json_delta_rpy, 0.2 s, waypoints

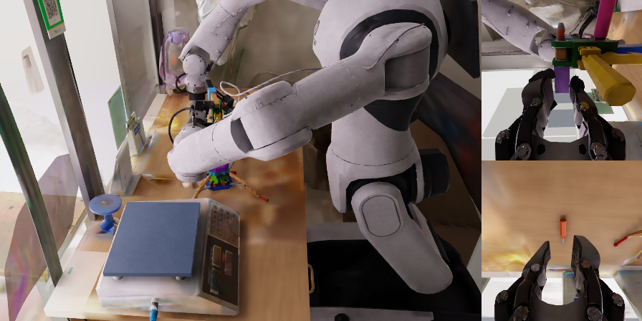R 483 -235 73, 1 1 -100, -1 100 1, 30. L 425 -3 279, 3 -100 -1, 2 1 -100, 19. Camera 245 1013 825, 6 -81 -58, -100 -7 0

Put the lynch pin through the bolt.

{"right": {"position": {"x": 0.4, "y": 1.0, "z": -6.9}, "rotation": {"roll": 0.0, "pitch": 0.3, "yaw": -0.4}}, "left": {"position": {"x": -0.1, "y": 0.0, "z": 0.1}, "rotation": {"roll": -0.1, "pitch": 0.0, "yaw": 0.0}, "grip": 0.03}}
